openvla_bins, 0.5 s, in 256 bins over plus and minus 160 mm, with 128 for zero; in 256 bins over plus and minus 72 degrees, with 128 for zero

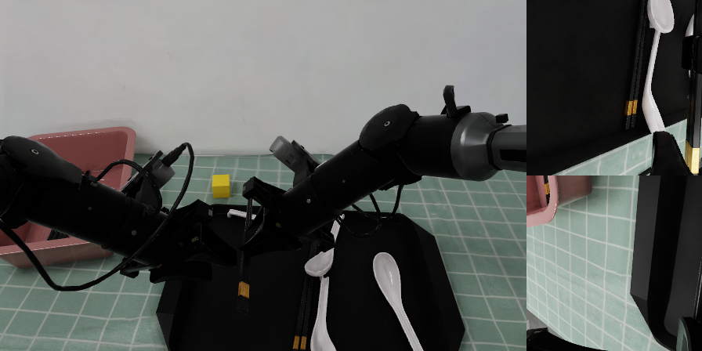R -15 87 505, -70 53 48, 71 54 45, 10. L -59 103 457, 71 45 54, 70 -52 -49, 36. Camera 529, -1 -75 -66

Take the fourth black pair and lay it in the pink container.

128 128 128 128 128 128 0 142 134 134 127 129 128 92
